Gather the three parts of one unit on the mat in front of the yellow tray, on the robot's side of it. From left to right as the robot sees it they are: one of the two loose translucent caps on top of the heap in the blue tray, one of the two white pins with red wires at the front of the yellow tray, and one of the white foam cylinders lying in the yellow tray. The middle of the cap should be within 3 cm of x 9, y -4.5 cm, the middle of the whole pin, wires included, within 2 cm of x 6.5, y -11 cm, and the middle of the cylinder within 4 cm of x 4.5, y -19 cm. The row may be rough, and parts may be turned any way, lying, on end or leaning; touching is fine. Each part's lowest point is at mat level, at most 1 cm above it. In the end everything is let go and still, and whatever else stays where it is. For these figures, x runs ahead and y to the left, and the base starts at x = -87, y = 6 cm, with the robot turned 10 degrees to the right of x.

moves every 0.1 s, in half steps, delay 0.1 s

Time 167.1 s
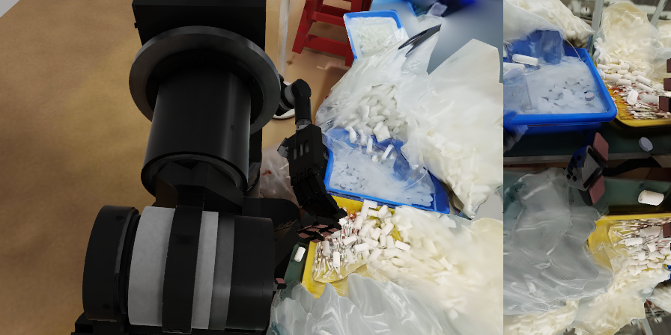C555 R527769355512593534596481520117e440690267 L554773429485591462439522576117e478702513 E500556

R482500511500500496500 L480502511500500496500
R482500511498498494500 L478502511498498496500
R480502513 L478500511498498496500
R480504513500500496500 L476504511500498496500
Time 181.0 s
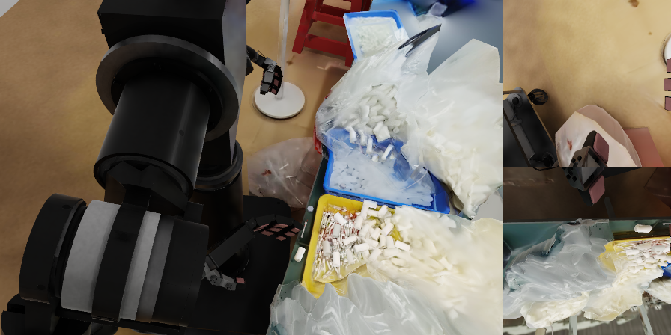C555 R501767354521593530595473515117e407689273 L511837592561561448526424441117e475704548 E500556

B480509483
B480509482
B480509482
B479509482
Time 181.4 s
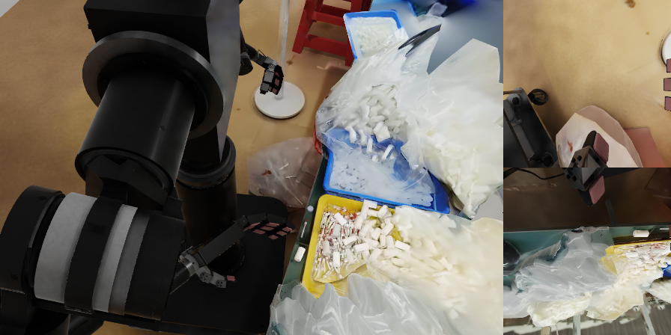C555 R495767355522593529596473512117e398689277 L511837593559561447524424440117e474704550 E500556

B479509482
B479509483
B479509483
B479509483
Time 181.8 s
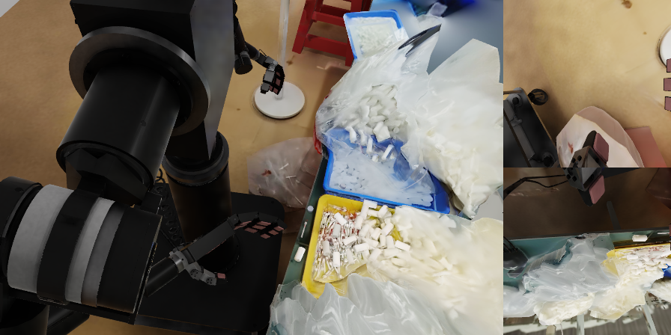C555 R488767357523593528596473509117e390689281 L512837594558561445523424439117e474704552 E500556

B479509482
B479509482
B480509482
B486507481
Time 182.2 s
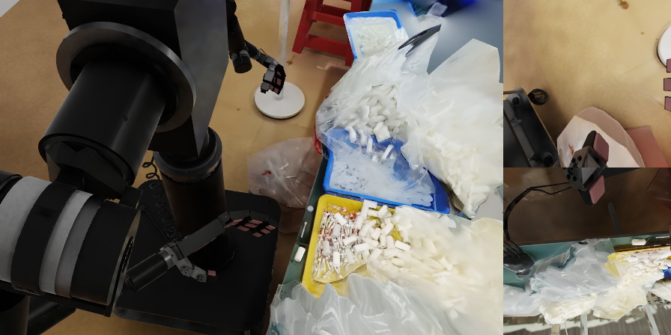C555 R482767358524593528596473507117e382689286 L512837595556561444521424439117e473704553 E500556

B493506479
B499505478
B503504477
B505504476
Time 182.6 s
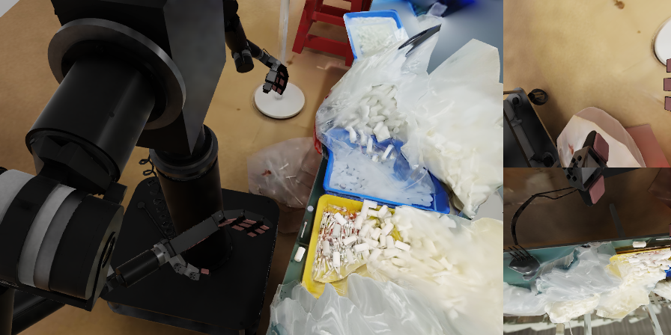C555 R478767359525593527596473504117e376689289 L515837595554561442519424438117e475704554 E500556

B507504475
B508504475
B509504475
B509504475
